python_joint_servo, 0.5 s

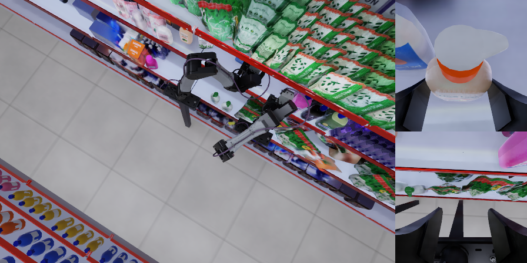R joints -29 18 32 -63 -19 -21, 129 -253 442, 70 -2 -71, -2 -100 1, 64. L joints -62 103 46 22 -50 -27, 294 -69 392, 92 -10 -37, -12 -99 -2, 77. Camera -335 -48 1588, 15 8 -99, 46 -89 0
right.servo_j([-0.513, 0.313, 0.556, -1.099, -0.338, -0.375])
right.gripper.move(0.064)
left.servo_j([-1.077, 1.793, 0.797, 0.376, -0.878, -0.476])
left.gripper.move(0.077)

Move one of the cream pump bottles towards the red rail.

right.gripper.move(0.065)
left.servo_j([-1.075, 1.824, 0.809, 0.415, -0.928, -0.483])
left.gripper.move(0.062)
